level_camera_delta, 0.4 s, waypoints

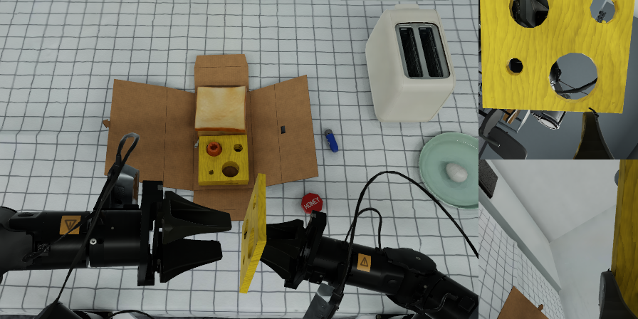R 19 564 120, -97 -8 23, 18 -87 46, 23. L -28 445 100, 97 25 7, 19 -86 47, 42. Camera 857, 0 92 39, 100 0 0

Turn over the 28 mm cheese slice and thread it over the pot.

R499495489499495503477 L501500500500500500499
